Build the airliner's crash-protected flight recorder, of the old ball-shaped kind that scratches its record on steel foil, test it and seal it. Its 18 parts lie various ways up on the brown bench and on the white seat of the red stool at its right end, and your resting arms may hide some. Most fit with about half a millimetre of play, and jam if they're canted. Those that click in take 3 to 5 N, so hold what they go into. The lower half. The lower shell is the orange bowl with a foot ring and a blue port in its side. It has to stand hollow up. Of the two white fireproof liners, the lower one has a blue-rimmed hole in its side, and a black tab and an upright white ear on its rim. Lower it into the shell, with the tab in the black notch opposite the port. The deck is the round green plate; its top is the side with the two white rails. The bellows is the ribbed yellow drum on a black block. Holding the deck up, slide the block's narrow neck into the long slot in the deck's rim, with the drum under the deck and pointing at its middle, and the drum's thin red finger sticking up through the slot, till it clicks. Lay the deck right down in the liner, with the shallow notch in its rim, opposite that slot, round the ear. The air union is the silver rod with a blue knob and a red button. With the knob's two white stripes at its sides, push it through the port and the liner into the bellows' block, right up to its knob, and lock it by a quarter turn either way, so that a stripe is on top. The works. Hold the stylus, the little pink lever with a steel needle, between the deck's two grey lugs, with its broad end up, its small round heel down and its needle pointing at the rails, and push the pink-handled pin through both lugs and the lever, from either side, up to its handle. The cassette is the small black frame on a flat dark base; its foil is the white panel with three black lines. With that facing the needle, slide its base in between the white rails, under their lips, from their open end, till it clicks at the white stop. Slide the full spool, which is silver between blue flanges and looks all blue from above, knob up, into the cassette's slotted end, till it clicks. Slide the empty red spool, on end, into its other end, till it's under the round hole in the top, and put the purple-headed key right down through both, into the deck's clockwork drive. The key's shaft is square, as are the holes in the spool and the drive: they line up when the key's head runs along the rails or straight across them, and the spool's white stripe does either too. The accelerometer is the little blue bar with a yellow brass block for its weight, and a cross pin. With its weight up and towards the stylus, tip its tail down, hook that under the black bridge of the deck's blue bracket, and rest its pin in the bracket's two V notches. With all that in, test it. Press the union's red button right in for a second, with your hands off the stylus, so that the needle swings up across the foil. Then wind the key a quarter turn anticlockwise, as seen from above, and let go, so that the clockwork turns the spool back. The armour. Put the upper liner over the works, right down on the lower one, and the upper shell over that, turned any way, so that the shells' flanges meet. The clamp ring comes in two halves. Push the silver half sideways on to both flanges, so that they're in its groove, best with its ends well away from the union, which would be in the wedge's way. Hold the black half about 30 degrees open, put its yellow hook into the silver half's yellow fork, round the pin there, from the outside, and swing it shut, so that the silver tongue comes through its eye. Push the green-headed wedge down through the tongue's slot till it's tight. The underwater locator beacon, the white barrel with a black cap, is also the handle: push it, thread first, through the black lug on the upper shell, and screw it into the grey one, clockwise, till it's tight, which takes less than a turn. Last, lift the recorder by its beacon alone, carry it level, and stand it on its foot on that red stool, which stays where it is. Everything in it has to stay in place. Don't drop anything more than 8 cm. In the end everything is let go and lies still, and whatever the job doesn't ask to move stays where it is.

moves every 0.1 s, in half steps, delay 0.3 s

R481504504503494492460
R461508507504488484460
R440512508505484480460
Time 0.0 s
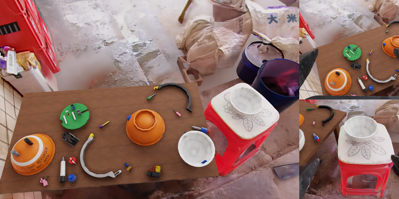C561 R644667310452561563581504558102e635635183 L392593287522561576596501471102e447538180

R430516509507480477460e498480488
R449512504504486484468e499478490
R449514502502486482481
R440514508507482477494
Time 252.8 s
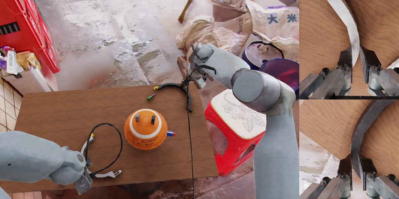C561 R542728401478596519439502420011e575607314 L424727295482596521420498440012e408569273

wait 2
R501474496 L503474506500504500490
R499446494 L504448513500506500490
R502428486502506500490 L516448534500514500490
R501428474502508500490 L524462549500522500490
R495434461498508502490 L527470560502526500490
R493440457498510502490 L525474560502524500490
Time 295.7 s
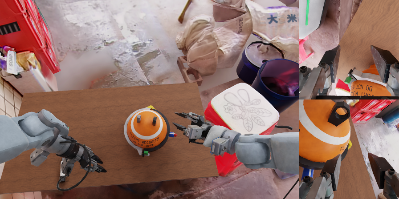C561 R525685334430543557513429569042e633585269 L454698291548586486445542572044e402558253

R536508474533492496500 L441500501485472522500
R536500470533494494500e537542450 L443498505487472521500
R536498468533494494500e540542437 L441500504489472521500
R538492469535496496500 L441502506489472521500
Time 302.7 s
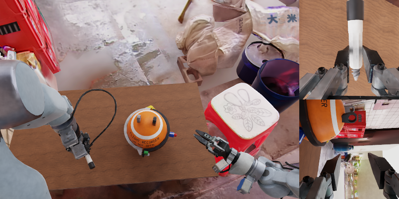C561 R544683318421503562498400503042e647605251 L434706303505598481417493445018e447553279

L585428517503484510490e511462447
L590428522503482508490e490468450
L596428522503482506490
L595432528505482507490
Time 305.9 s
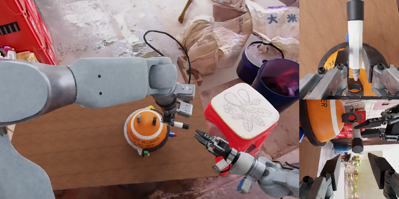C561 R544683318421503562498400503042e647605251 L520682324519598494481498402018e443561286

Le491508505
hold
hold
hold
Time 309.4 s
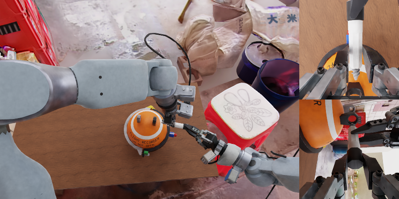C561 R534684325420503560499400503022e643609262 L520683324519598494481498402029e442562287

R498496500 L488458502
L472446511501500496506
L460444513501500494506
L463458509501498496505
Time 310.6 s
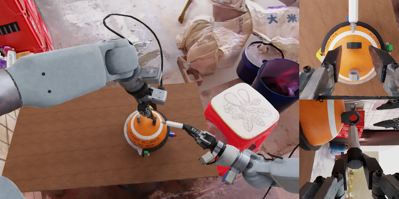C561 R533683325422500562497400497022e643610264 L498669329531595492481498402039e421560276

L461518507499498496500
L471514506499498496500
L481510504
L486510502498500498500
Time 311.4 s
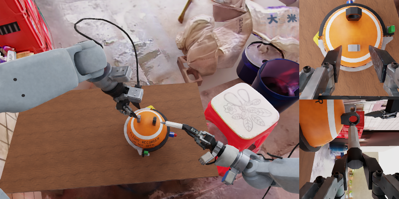C561 R533683325421500562497400497022e642610264 L485674331537592490481497402039e411565273

L490508503
L492508503500500498500
L494504501
L498502502
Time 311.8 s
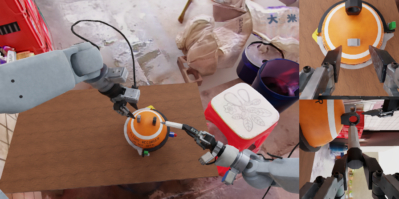C561 R533683325421500562497400497022e642610264 L483675331538592490481498402039e410566273

L500502500
L500502500
hold
R492498501 L508516499
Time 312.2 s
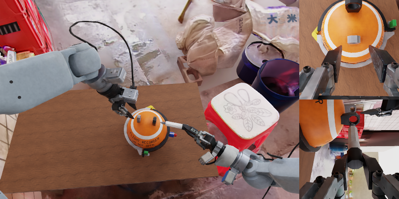C561 R533683325421500562497400497022e642610265 L482676331539592491481498402039e409567273

R485496504 L516532500
R479496505 L519534494
R479498505 L517530494
R477498505 L515524496
R477500507 L513524496
R475500505 L506512497
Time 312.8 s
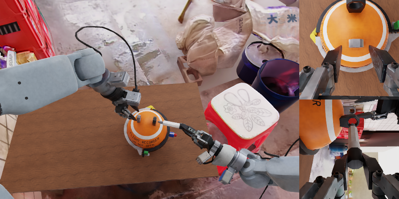C561 R529683325421500562497400497022e641610267 L485682331539592491481498402039e411568276

R475500505 L502504496
R471500506e492516515 L502500498500502500460
R469500508e492518515 L502500498500502500460
R473500507 L502500498500502500473
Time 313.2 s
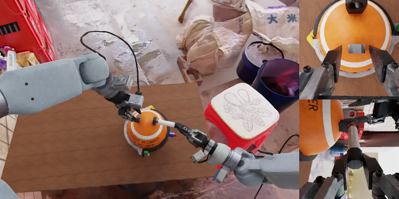C561 R524683326421500562497400497022e639612272 L486685331539592491481498402039e411570277

R484500502 L502500500500500500479
R488502502 L502500500500500500479
R486502502 L502500500500500500479
R486500502
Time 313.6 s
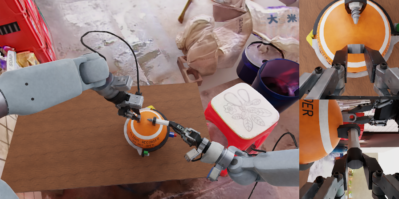C561 R519682327421500562497400497022e637614275 L486685331539592490480498402022e411570277

R486502502
R486502502
R488502502
R488502500
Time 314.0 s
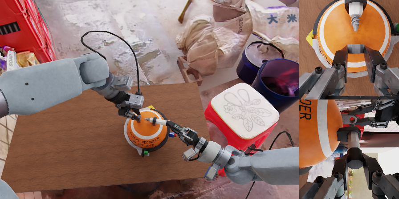C561 R516682328421500562497400497022e635614277 L486685331539592490480498402022e411570277

R492502501e502508498
Re505508495
hold
R504502499
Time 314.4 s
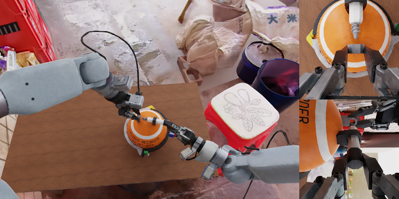C561 R514682329421500562497400496022e634615279 L486685331539592490480498402022e411570277

R504502499
hold
hold
hold
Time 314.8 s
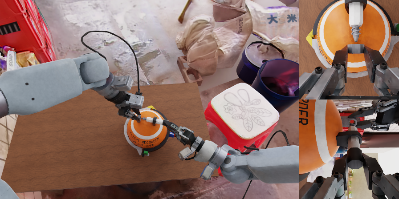C561 R514682329421500562497400497022e634616278 L487685331539592490480498402022e412570277

R494502501
R486502502500502500490
R482500502496502501490
R484500502490500503490
R488500500479500505490
R490500501471500506490
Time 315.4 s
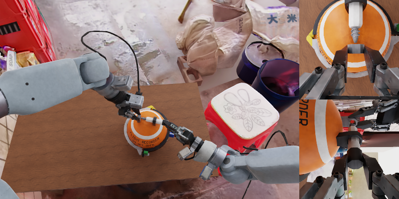C561 R513683329422500563498400498022e634616278 L486685331539592490480498402022e412570277

R492500501467500506490e520492470
R494500499465500508490e522494467
R494500499463500507490
R494500501463500507490
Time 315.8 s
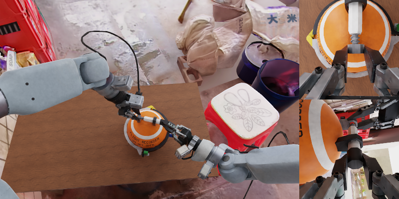C561 R511683329422509562502401517022e636615277 L486685331539592490480498402022e412570277

R494500501465500508490
R494500499465498508490
R494500499463498507490e516498472
R498498500465500506490e516502470
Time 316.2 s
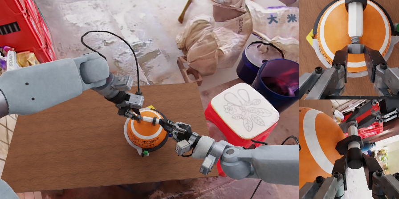C561 R510683329421521558508410543022e639613271 L486685331539592490480498402022e412570277

R498498500465500508490
R498498500465500508490
R498498500465500508490
R498498500465500508490
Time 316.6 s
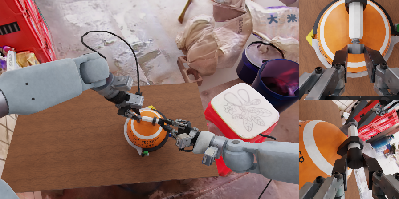C561 R509683329419531550513426566022e641611266 L486685331539592490480498402022e412570277

R500498502465498508490
R500498502465498508490e503506492
R500498502465500506490e503508494
R498498502465500508490
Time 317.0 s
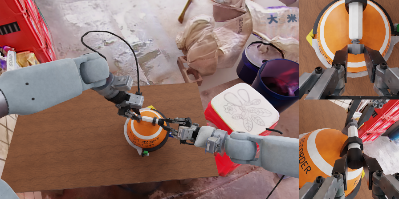C561 R509683329417539540516448584022e642610265 L486685331539592490480498402022e412570277

R498500502465500508490
R498500504467500506490
R498500504467498506490
R498500504465498508490
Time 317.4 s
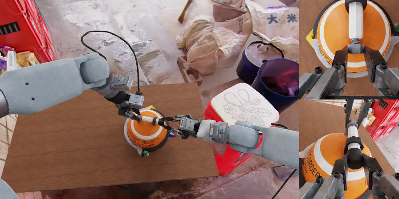C561 R509683328415543529519474595022e642610265 L486685331539592490480498402022e412570277

R498500504465500508490e494510513
R498500504465500506490e494514513
R498500504463500507490
R498500504465500508490
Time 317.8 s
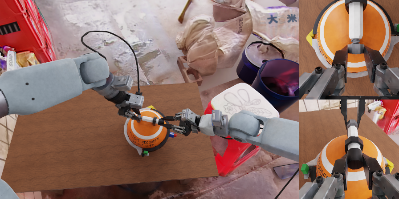C561 R509683328412545517519500598022e641610267 L487685331539592490480498402022e412570277

R497500506465500506490
R497500506465498506490
R497500506465498508490
R497500506465500508490e489520521
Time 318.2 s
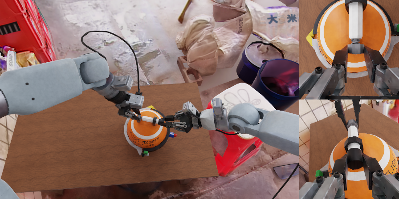C561 R509683328410543505518528594022e639611271 L487685331539592490480498402022e412570277

R498500504465500508490e490522519
R496500503463500507490
R497500506463500507490
R497502506463500507490
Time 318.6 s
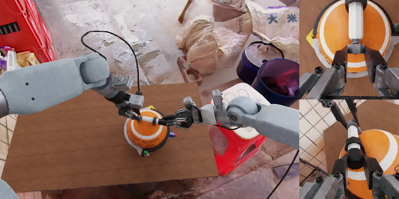C561 R509683328407537493515553584022e637613275 L487685331539592490480498402022e412570277

R497502506463500507490
R497502506465500506490e486522518
R498502504465500506490e486524516
R498502504463502507490
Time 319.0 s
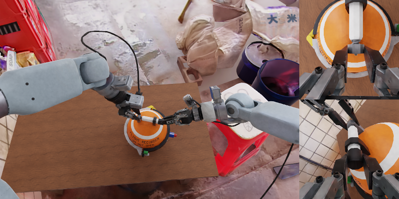C561 R509682328405528484511575566022e633616280 L487685331539592490480498402022e412570277

R498502504463500507490
R497502506463500507490
R499502506463500507490
R499502504463500507490
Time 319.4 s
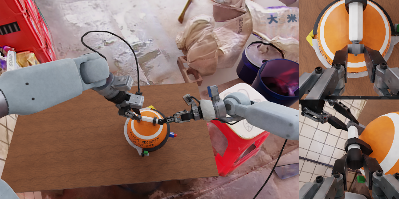C561 R509682328404518478507590544022e630620283 L487685331539592490480498402022e412570277

R499502504465500506490
R499502504467500506490e472494529
R498502504471502504490e472486531
R499504504477500503490
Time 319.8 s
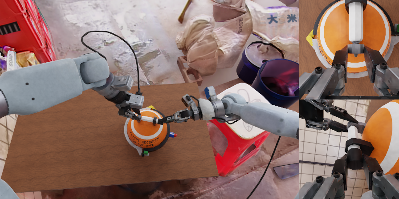C561 R508682328404506474501598518022e626622288 L487685331539592490480498402022e412570277

R499504504490500501490
R499504504
R499502504
R499502504e493494507
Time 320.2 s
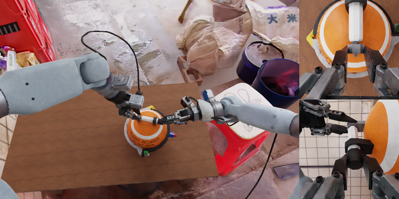C561 R508682328403499474498600503022e623621291 L487685331539592490480498402022e412570277

R499502504e493494507
R499502504
hold
hold
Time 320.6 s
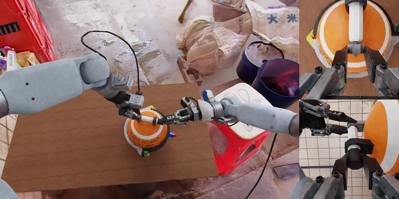C561 R508682328403499474498600502022e623621292 L487685331539592490480498402022e412570277

hold
R502502500
R502500500
Re491486509
Re491486509
R502502498500500500519
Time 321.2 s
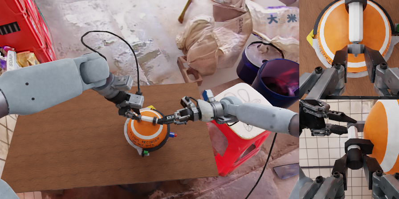C561 R508682328403499474498600502022e622620292 L487685331539592490480498402022e412570277

R502500500500500502519
R502500498498500502515
R499496496498498502505
R499496496
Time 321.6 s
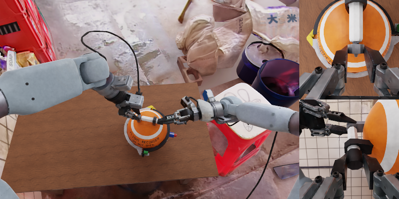C561 R509683329403500475499600503035e621619293 L487685331539592490480498402022e412570277

R499496496
hold
hold
hold
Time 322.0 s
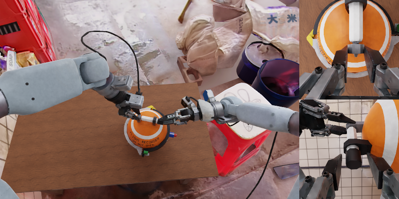C561 R509682328403499474498600502039e621619293 L487685331539592490480498402022e412570277

R500498498510498497500
R500500498519498496500
R502496502529500496500
R506496503535500494500e507464493
R505492505537500495500e509460491
R504500501537500491500
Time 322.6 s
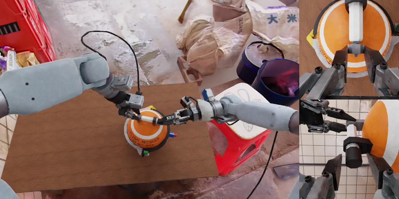C561 R508683327404505472501599514039e622616293 L487685331539592490480498402022e412570277

R504498502537502493500
R506494503537502495500
R504494502537500495500
R502494502537502495500
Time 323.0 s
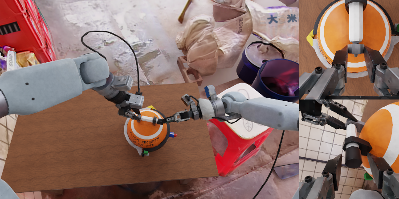C561 R509683328405518475506591542039e624611290 L487685331539592490480498402022e412570277

R501494504537502495500
R502492500537500495500
R502492502537502493500e531504462
R502492502537502495500e533510460
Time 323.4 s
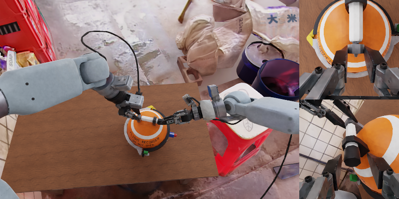C561 R509684328406529482511576565039e629608285 L487685331539592490480498402022e412570277

R498490502537502497500
R498494500537502495500
R500492500537500495500
R502492500537500495500
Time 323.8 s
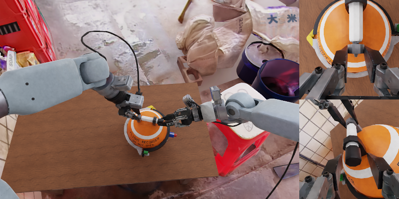C561 R509684328408538491515554583039e633607279 L487685331539592490480498402022e412570277

R502494500537502495500e522512467
R502494500535502494500e523516465
R500492500535500496500
R498492500537500497500
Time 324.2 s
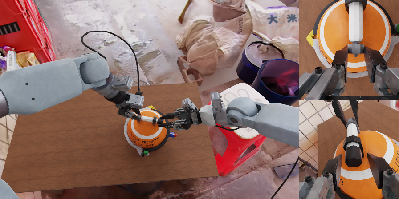C561 R509684328411545503517527595039e637607274 L487685331539592490480498402022e412570277

R500496500537502495500
R502496496535502494500
R502494496535500494500
R500496498537500495500e513520474
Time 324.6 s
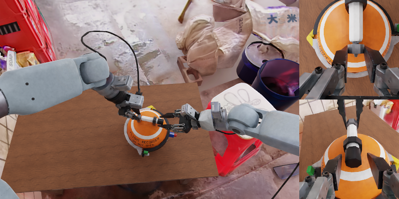C561 R509684329413546516517499599039e640609269 L487685331539592490480498402022e412570277

R500496500537502495500e513522475
R500496498535502496500
R500496498535500496500
R502500498533502494500
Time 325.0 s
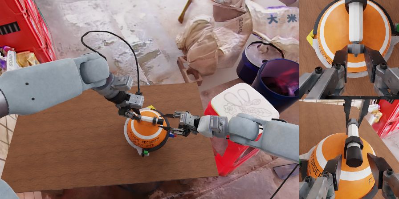C561 R509684329415545529516470594039e642611265 L487685331539592490480498402022e412570277

R504500497533502494500
R504500497535502494500
R504504499535502494500e506522489
R504504497533502494500e505524491
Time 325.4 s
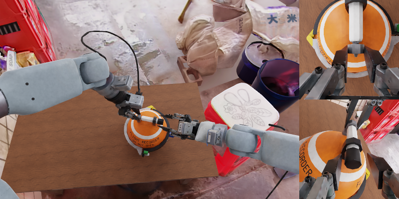C561 R509682329417539540513445582039e643613263 L487685331539592490480498402022e412570277

R504502501533502494500
R504500501535502494500
R502504498535502492500
R499506494533500492500
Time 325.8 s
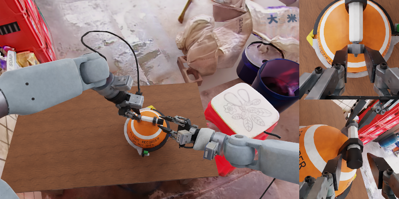C561 R509682330419530550511424564039e643617263 L487685331539592490480498402022e412570277

R499504494533500494500e497524506
R502506498535500492500e495528505
R504506502535500492500
R502504502535502494500
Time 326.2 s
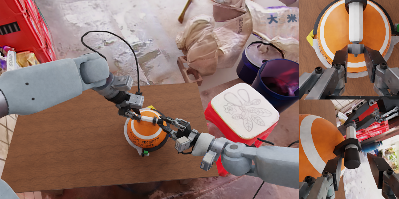C561 R509682329420520557506409540039e642619265 L487685331539592490480498402022e412570277

R502508502533502494500
R502510498531500492500
R504508501525500493500
R504508501519500494500e496520501
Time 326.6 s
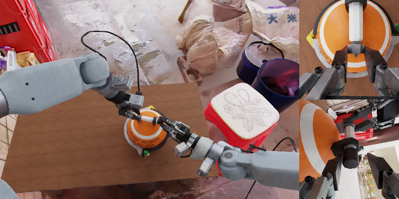C561 R509681329421507561502401514039e641624267 L487685331539592490480498402022e412570277

R504506502510500497500e500516498
R503502504
R503500504500502500460
R502500502500502500460
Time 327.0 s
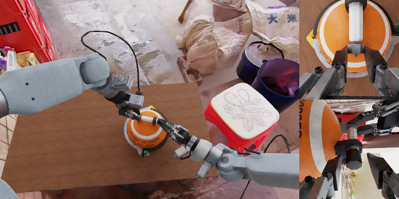C561 R509682329421501561498400499039e639626269 L487685331539592490480498402022e412570277

R502500502500502500473
R502500502500500500479
R502500502500500500479
R502500500500500500479
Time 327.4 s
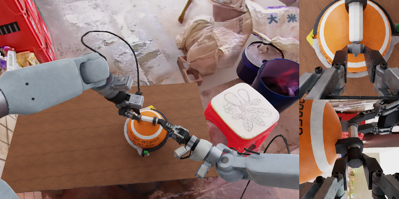C561 R509682329421501562498400499022e640627269 L487685331539592490480498402022e412570277

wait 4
R502500500490500503490
R502500500481500504490
R500500500473502505490
R500500500465502508490
R502498500463500507490
R502498502465500508490
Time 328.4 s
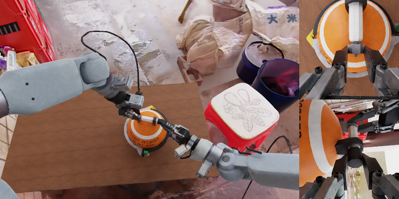C561 R509683329421506561501401512022e641625267 L487685331539592490480498402022e412570277

R502498502465500508490
R502498500465500506490e512496471
R502498502465500506490e512498473
R502498502465502508490
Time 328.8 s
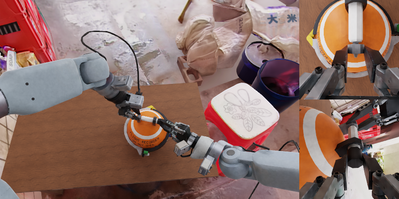C561 R509683329420519558507408539022e643623263 L487685331539592490480498402022e412570277

R502498502465500508490
R502498502465500508490
R502498502465500506490
R502498502465500506490
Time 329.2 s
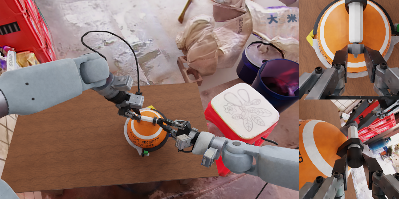C561 R509683329419530551511423563022e644621260 L487685331539592490480498402022e412570277

R501498504465500508490
R501498504465500508490e501506496
R501498504467500506490e500508498
R501498504465500508490
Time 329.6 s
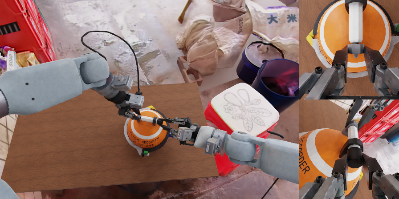C561 R509683329417538541515445582022e645620259 L487685331539592490480498402022e412570277

R501498504465500508490
R501500506465500506490
R501500506465500506490
R501500506465500508490
